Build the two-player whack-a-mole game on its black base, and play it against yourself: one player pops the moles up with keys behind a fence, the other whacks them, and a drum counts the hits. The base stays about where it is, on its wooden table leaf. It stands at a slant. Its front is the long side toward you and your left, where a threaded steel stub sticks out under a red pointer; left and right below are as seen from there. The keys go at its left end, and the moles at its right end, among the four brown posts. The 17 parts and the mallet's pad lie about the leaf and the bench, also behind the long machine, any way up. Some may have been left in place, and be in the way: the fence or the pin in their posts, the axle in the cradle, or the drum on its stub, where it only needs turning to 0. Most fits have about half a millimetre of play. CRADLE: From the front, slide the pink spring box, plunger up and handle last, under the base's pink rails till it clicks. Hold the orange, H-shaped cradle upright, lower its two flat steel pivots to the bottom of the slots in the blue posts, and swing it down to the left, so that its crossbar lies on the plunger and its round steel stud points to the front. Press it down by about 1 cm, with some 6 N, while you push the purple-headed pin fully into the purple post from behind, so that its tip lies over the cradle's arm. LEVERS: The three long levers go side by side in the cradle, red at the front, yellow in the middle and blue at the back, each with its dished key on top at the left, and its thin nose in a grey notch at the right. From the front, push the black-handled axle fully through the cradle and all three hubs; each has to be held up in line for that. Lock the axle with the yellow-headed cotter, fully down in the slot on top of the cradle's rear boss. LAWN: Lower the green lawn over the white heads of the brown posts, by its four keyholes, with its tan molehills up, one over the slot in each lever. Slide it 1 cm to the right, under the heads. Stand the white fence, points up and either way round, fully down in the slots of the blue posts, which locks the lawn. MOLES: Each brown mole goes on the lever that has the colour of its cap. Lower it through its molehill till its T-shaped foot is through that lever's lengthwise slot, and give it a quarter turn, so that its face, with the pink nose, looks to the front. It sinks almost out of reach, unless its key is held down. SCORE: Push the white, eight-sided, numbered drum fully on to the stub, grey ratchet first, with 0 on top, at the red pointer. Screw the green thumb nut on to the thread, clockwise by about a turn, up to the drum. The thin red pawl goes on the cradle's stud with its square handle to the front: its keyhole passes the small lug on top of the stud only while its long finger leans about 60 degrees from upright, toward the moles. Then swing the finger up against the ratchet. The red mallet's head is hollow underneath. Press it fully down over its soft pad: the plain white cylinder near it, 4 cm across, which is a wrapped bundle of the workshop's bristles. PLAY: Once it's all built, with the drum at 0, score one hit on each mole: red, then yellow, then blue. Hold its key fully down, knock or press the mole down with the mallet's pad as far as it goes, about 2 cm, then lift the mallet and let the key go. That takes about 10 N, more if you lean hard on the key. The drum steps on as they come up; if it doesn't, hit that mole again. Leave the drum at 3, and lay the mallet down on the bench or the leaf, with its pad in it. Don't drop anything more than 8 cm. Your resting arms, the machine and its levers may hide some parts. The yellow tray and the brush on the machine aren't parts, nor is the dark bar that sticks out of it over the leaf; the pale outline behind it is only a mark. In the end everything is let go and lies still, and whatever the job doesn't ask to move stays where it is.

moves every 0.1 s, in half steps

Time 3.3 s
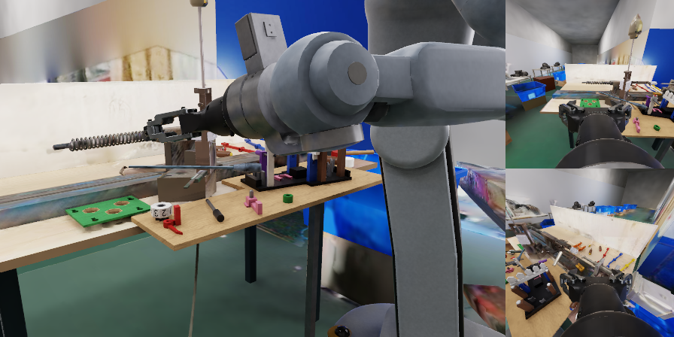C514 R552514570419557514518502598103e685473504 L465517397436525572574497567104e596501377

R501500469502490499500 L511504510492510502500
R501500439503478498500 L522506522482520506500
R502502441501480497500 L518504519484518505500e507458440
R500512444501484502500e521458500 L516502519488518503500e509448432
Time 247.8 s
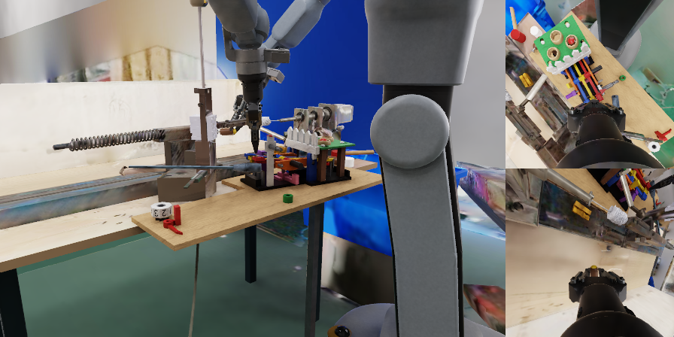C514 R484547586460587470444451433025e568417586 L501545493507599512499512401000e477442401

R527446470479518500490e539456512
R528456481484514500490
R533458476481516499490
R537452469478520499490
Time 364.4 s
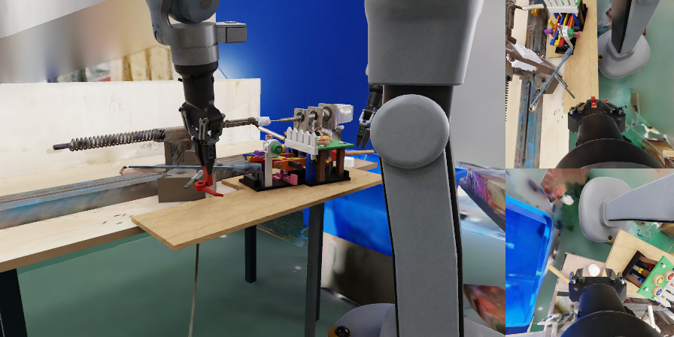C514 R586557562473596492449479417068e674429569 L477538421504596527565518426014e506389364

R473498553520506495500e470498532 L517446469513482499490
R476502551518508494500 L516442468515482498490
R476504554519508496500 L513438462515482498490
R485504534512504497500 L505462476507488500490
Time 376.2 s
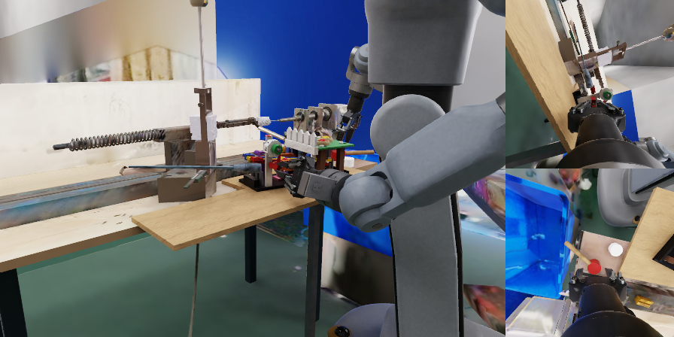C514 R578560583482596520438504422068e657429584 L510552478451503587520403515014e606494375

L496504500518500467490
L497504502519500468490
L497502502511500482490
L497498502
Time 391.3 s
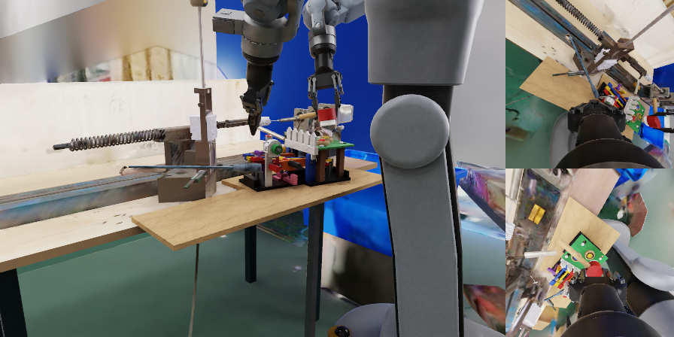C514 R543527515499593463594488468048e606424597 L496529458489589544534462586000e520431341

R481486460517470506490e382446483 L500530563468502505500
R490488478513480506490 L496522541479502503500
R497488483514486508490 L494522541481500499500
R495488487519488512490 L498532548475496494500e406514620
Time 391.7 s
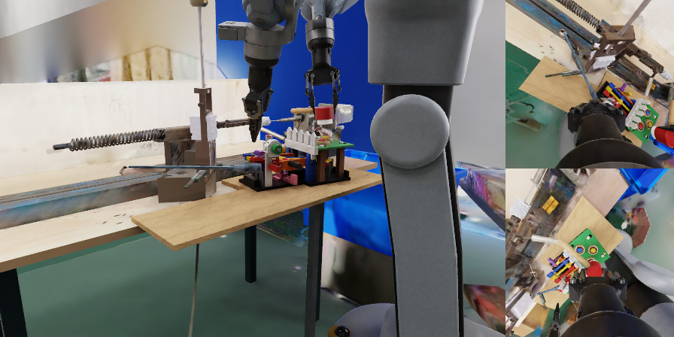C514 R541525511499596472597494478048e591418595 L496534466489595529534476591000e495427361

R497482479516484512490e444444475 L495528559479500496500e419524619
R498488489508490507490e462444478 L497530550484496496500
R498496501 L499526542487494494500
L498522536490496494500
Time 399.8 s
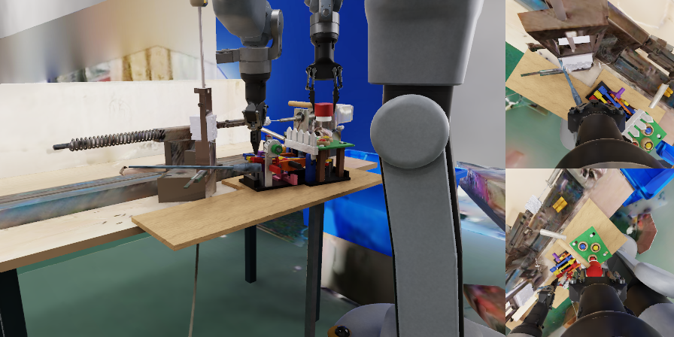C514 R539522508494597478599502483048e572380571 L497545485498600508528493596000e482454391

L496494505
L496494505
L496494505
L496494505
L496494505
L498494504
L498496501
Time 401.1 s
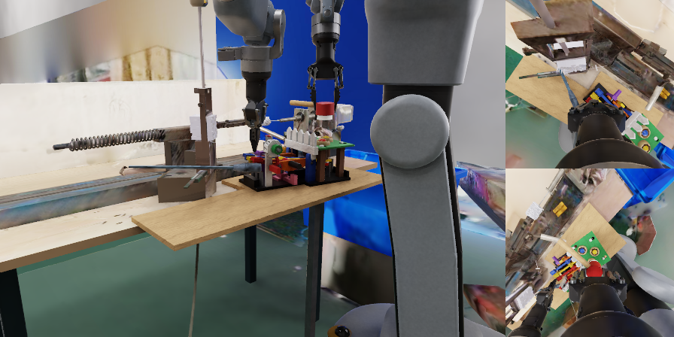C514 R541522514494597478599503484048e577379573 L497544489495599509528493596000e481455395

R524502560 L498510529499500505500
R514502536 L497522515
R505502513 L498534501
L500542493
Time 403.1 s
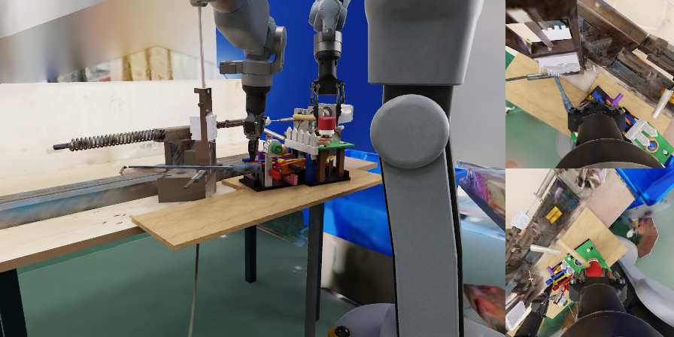C514 R544533520494597478599502483048e575386577 L495552492492599509528494596000e480457399

R499512503 L503504498
R499506503 L503504498
R499504503 L502506496
R499504503 L504506495
R499504503 L504506495
R499504503 L504506495
R499504503 L504506495
R499504503 L504506495
R499504503 L504506495
R499504503 L504506495
R499504503 L504506495
R499504503 L504506495
R499504503 L504506495
R499494503 L504506495
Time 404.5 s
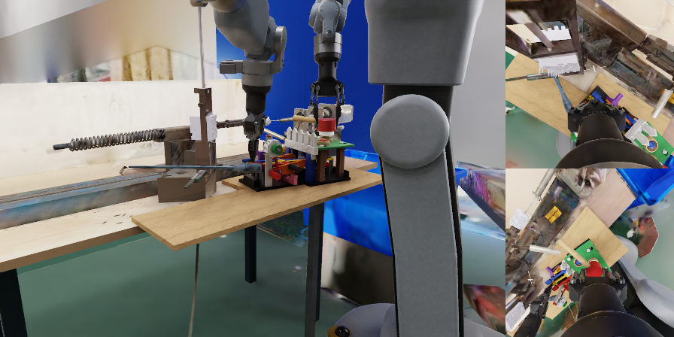C514 R544534520494597478599502483048e574386577 L495552492492599509528494596000e480457400

R500484504 L504506495
R499478503 L502506496
R501476502 L503504498
R500476500 L503504498
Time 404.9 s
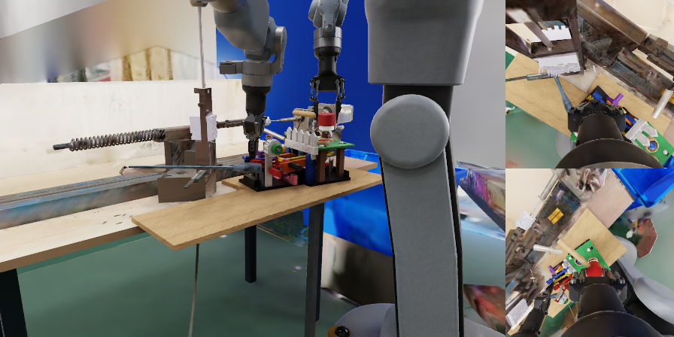C514 R544530520494597478599502484048e577383576 L495552492492599509528494596000e480457400

R500476500 L503504498
R500466500 L505504497
R500458500 L505504497
R497470499 L503502498
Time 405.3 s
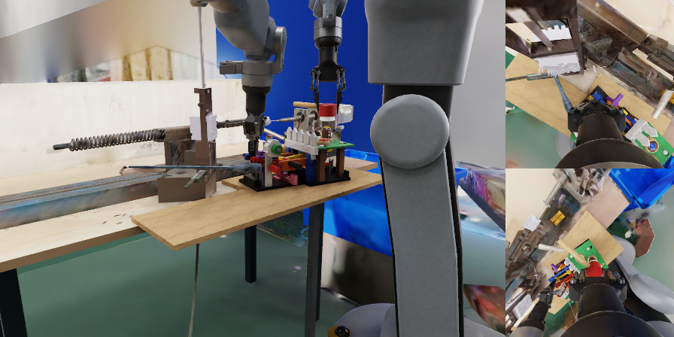C514 R544523521494598479599502483048e582378575 L495552492492599509528494596000e480457400

R498488497 L503490498
L505480497
L503476501
L496480505
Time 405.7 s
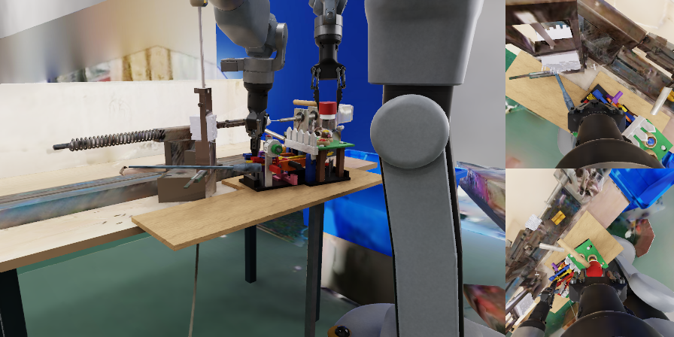C514 R544522520494597478599502483048e583377575 L497551491493600507528495596000e480456400

L496482505
L495480503
L496478505
L495478503
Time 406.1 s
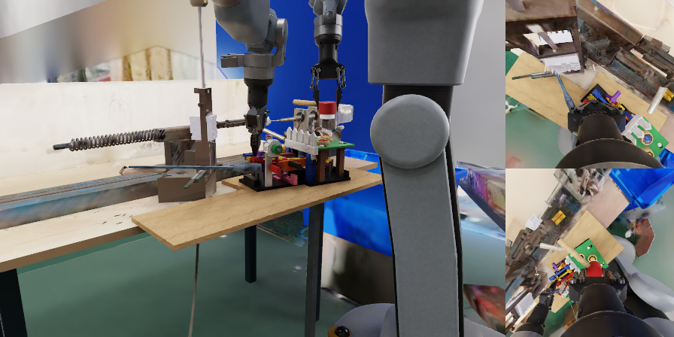C514 R544522520494597478599502483048e583378575 L497548491493600507528495596000e480455399

L495478503
L494480506e495484503
L494486506e496486505
L495492503
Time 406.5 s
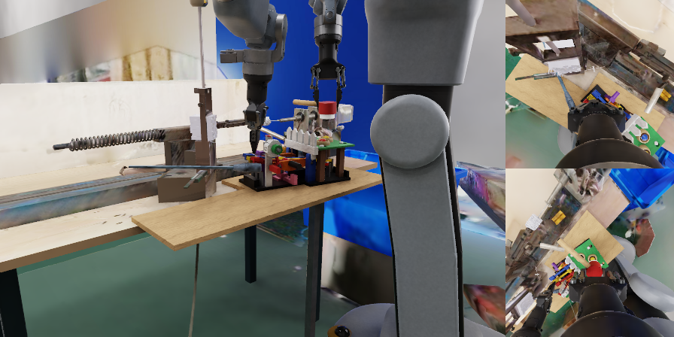C514 R544522520494597478599502483048e583378575 L496546491493599508528495596000e479453399

L499496503
L498494504
L498494504
L498494504
L498494504
L498494504
L499496503
L499496503
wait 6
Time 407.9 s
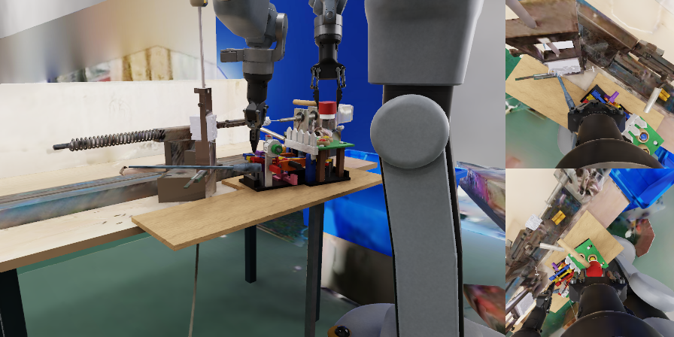C514 R544522520494597478599502483048e583378575 L496545492493599508528494596000e479453400

hold
R475500508 L490498519
R450500513 L479498540
R430502520 L480510530
R432502519 L488524507
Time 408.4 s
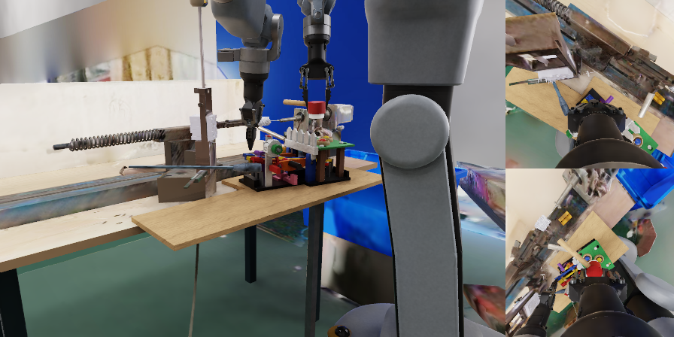C514 R535522522495597478599502483048e580378574 L494546497492599509528494596000e479453404

R457502514 L497534495
R482500506 L499536494
L499534494
L500534496
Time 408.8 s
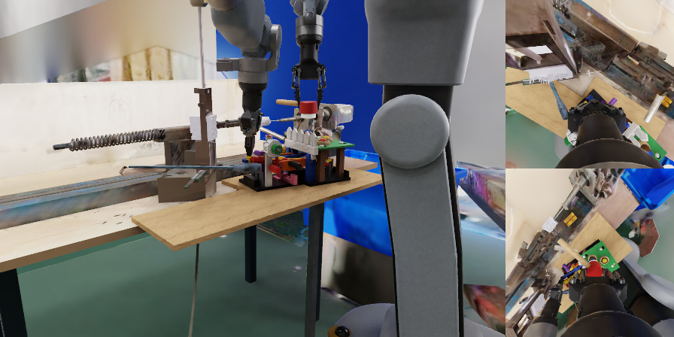C514 R531522523494597478598502483048e578379574 L493551497492599509528494596000e479456404

L501524495
L501512495
R500518500 L501506497
R500532500 L501504497
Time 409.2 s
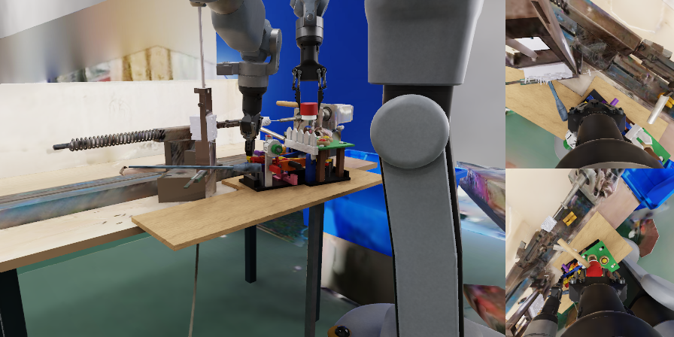C514 R532524523494597478599502483048e576380574 L493553497493599509528494596000e479456404

R499526503 L501504497
R498522504 L501504497
R496522505 L501504497
R499518505 L501504497
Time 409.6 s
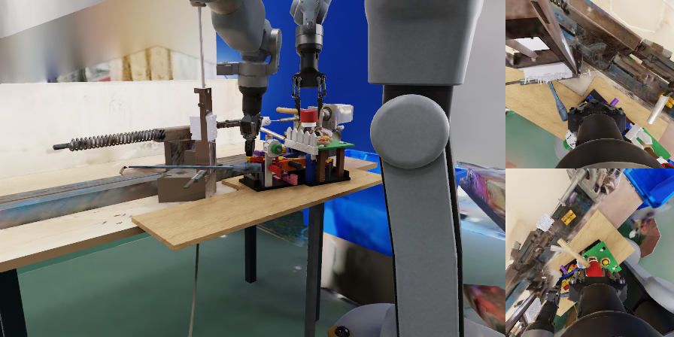C514 R532528523494597478599502483048e573383574 L493553497493599508528494596000e479456404

R499514505 L501504497
R500516504 L501504497
R500518504 L501504497
R500516504 L501504497
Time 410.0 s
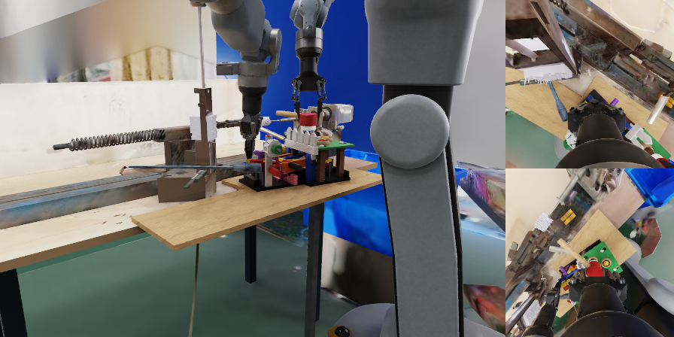C514 R531531523494597478599502483048e572384575 L493553497493599509528494596000e479456404

R500516504 L501504497
R500516504 L501504497
R500512504 L501504497
R500506504 L501504497
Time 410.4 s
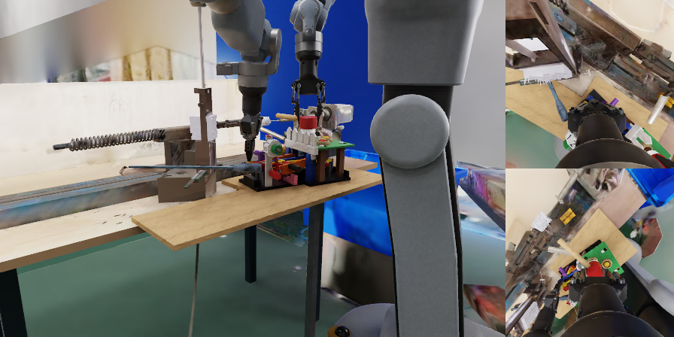C514 R531533523494597478599502483048e570386575 L493553497493599509528494596000e479456404

R500504504 L501504497
R500504504 L501504497
R500504504 L501504497
R500504504 L501504497
R500504504 L501504497
R500502504 L501504497
R500502504 L502504496
R502502503 L502504496
R502502503 L501504497
R502502503 L501504497
R502502503 L502504496
R502494503 L501504497
R500486504 L501504497
R502480503 L502504496
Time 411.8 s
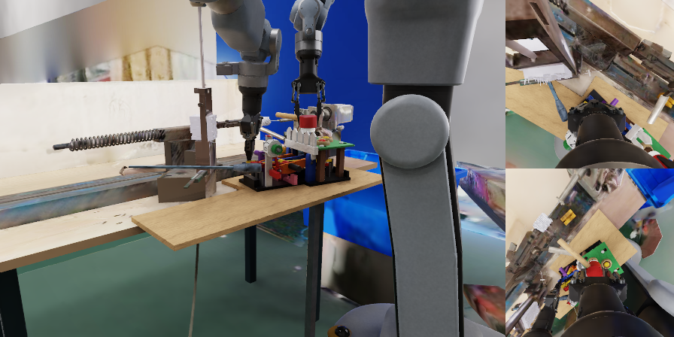C514 R531532523494597478599502484048e571385574 L493553497493599509528494596000e479456405

R501478502 L502504496
R500476500 L502504496
R500476500 L502504496
R499466498 L502504496
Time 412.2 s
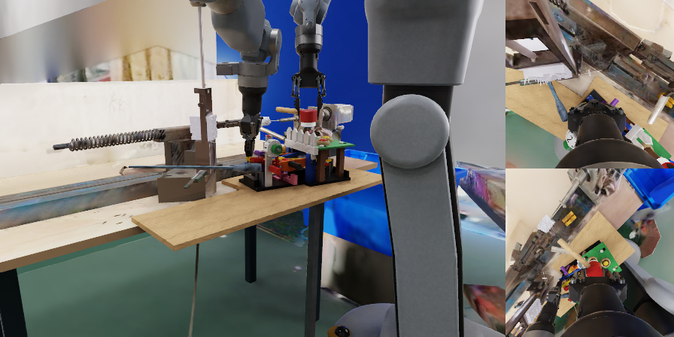C514 R532527524494598479599502483048e574382574 L493553497492599509528494596000e479456405

R499456498 L502502496
R496468498 L501502497
R496486498 L503490498
R500494496 L503478498
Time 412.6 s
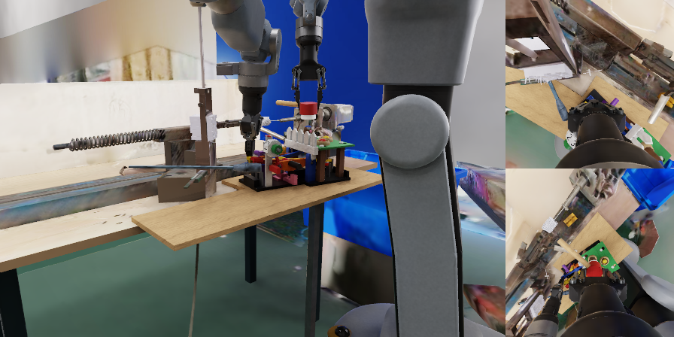C514 R531523524494598479599502483048e577379573 L494553496493599508528495596000e479456404

R500494496 L500472500
R500496496 L494468506
R500496496 L497472506
R498496497 L497480506
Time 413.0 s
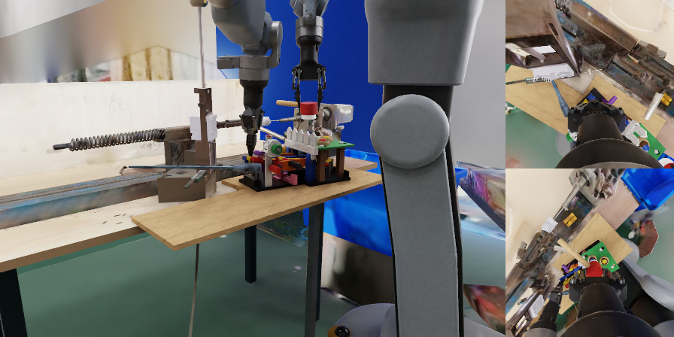C514 R532523524494598479599502483048e577379573 L494549496493600507528495596000e479455404

R498496497 L496482505
R498496497 L496480505
R498496497 L494476506
R498496497 L494476506
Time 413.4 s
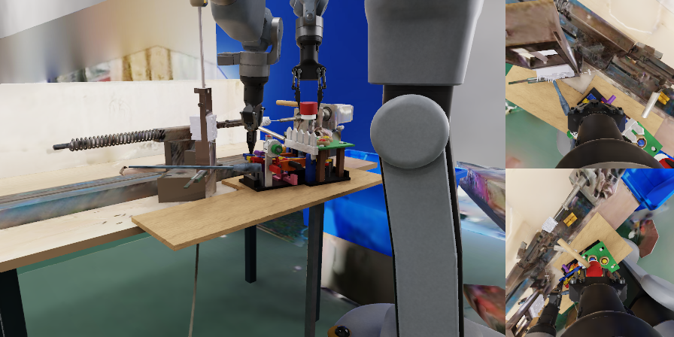C514 R531523524494597479599502483048e577379573 L494547496493600507528495596000e479454404

R499496498 L494480506
L497486506
L496490505
L496492505
L496492505
L496492505
L496492505
L496492505
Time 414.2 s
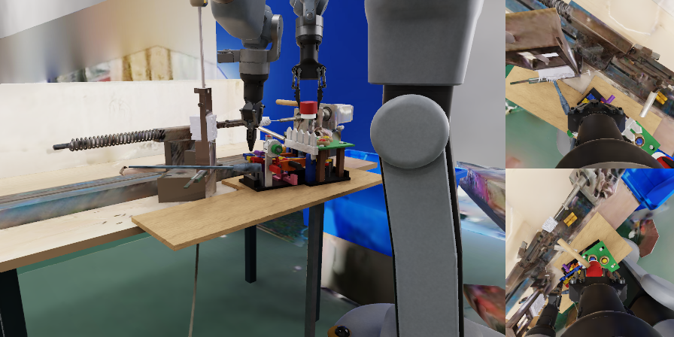C514 R531522523494597478599502483048e578378573 L494545496493599508528495596000e479453404

L496492505
L497496502
hold
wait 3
R529500506500504500490 L502478499
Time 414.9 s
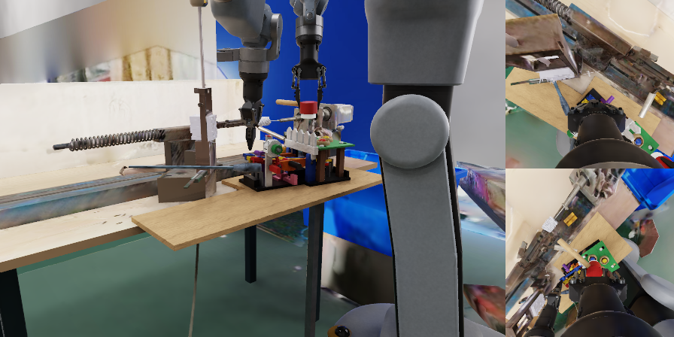C514 R532522524494597478598502483048e579379574 L494544496493599508528495596000e478453404

R556500513502510499490 L502458496
R571510523501514497490 L500452500
R567516528500514500490 L502460499
R558516529500512500490 L502468499
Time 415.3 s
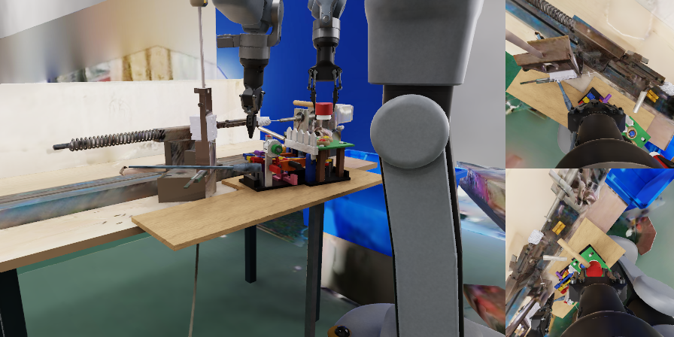C514 R545524529492598479597502474048e589379578 L494536496493599508528494596000e478449403

R555526526499508498490 L501468497
R549540532500508500490 L501466497
R547542528500508500490 L502466499
R546548524499506498490 L500482500
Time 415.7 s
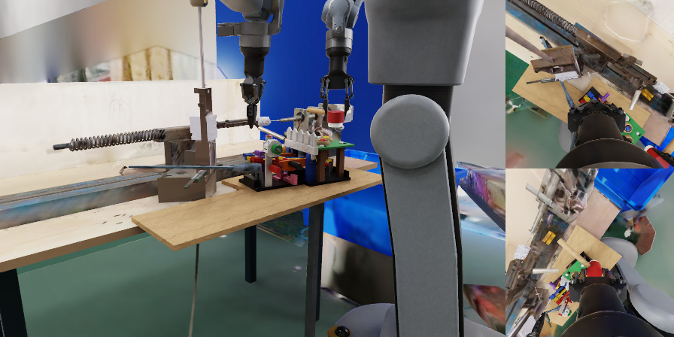C514 R554531535491597480595503469048e594383582 L495530495493599508528494596000e477447402

R542556524499506498490 L500494500
R538554526501506497490
R527558523502506499490
R519568521
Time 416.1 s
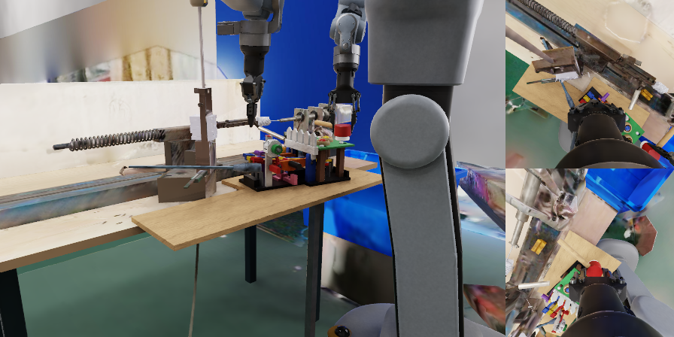C514 R560542539490598480594503466048e593390586 L495530495493599508528494596000e477446402

R519566517499504498490 Le498488504
R508560514 Le496488505
R498554508500504500490
R495548507
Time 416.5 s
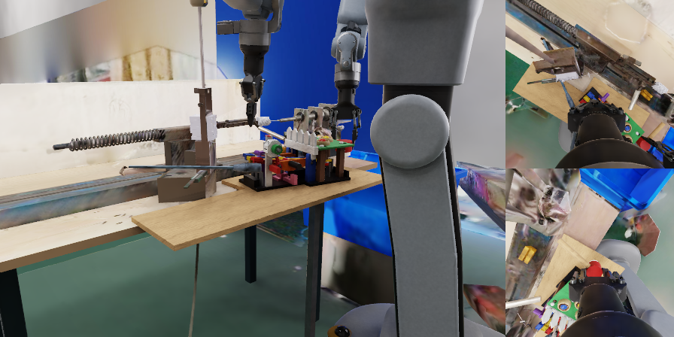C514 R562554540490597480593502464048e588400590 L494530495493599508528494596000e477445402

R499528505
R496522505
R492524502
R495526503
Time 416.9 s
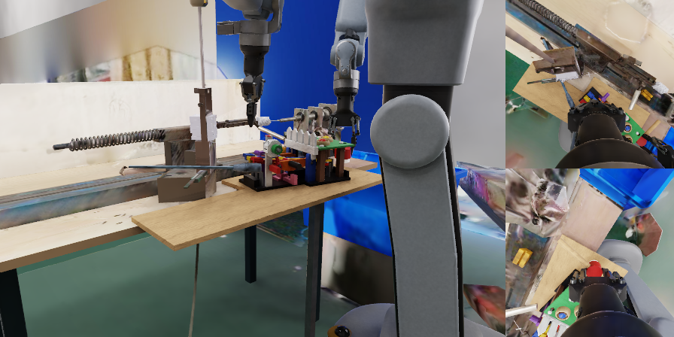C514 R561558541490597480593502463048e586405591 L494530495493599508528494596000e477445402

R497518502500502500490
R497516502
R498516504
R499512503
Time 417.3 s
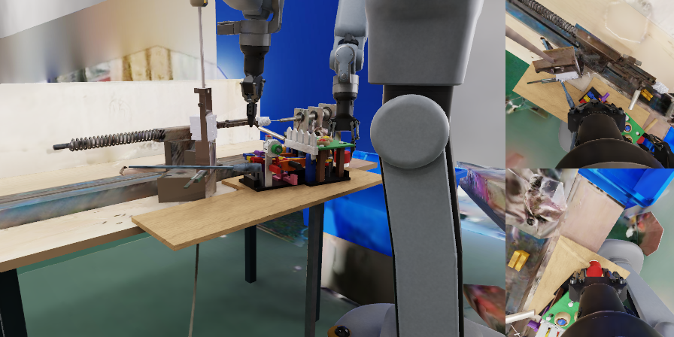C514 R561561541490597479593501462048e584408591 L494530495493599508528494596000e477445402

R498512501
R498514501
R499512503
R499506503
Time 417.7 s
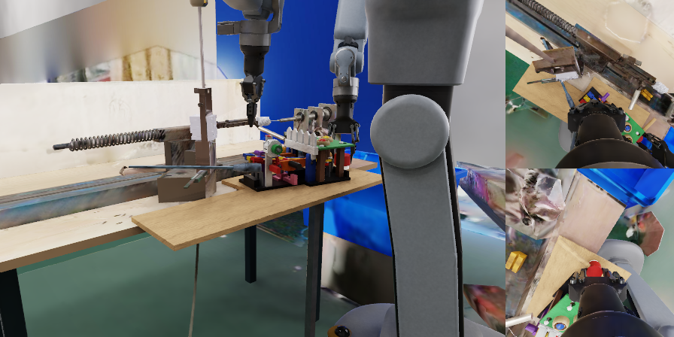C514 R561563541490597480593501462048e583410591 L494530495493599508528494596000e477445402

R497504502
R497502502
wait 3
R498502501503498501515
R498502501503500501515
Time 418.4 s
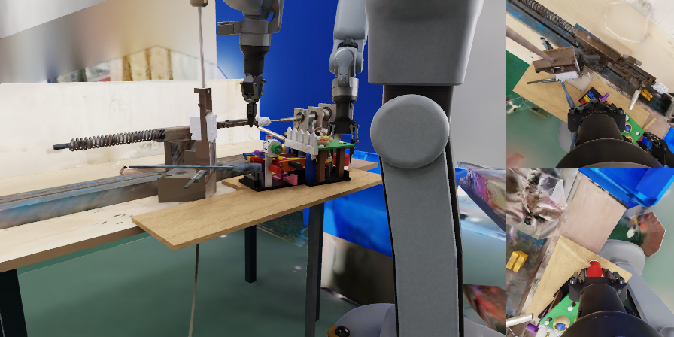C514 R560563541490598480593502463048e583410591 L494530495493599508528494596000e477445402

R502500499500500500514
R503500498500500500505
hold
hold
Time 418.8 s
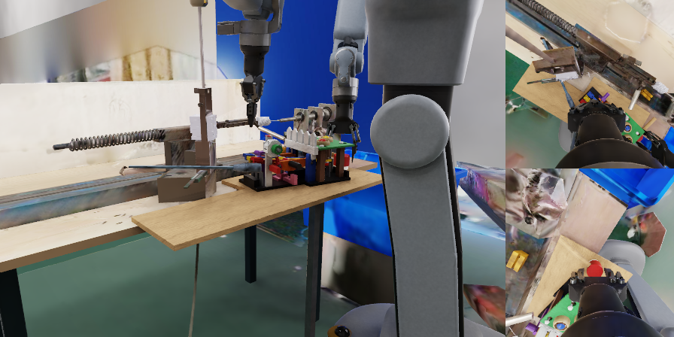C514 R560563541490598481593502463062e583409591 L494530495493599508528494596000e477445402

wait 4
R504478507
R504456511
R500442512
R501442509
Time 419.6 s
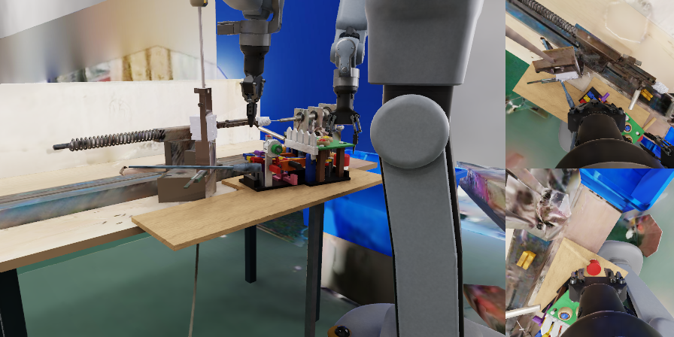C514 R561555543490598481593502463062e588402590 L494530495493599508528494596000e477445402

R502442511
R502442511
R499466505
R498488501
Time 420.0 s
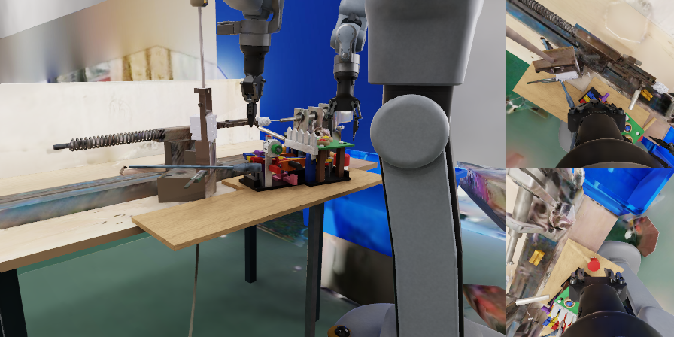C514 R561547545490598481593503463062e594393588 L494530495493599508528494596000e477445402

hold
hold
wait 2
L500500500500500500540
L500500500500500500540
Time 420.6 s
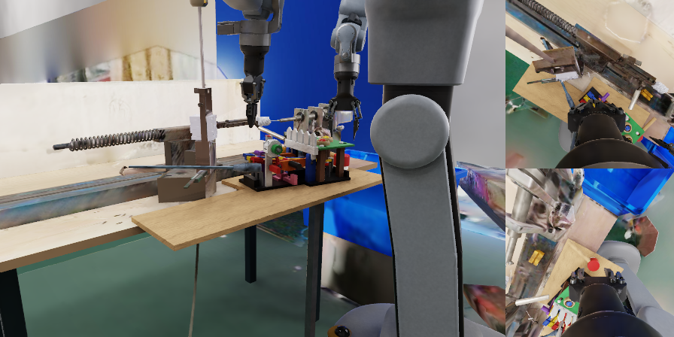C514 R561546545490598481593502463062e594393588 L494530495493599508528494596017e477445402

L500500500500500500540
L500500500500500500533
L500500500500500500520
L500500500500500500511
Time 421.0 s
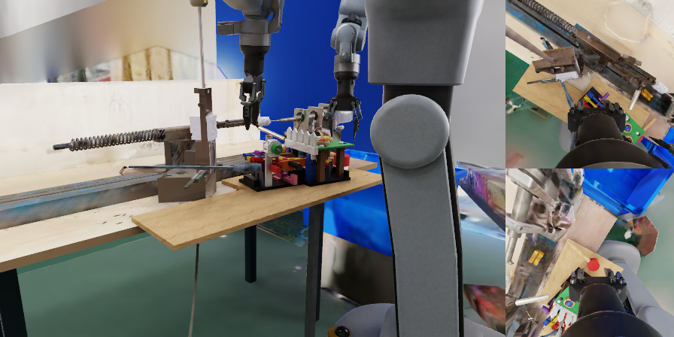C514 R561546545490598481593502463062e594393588 L494530495493599508528494596058e477445402

hold
hold
hold
hold
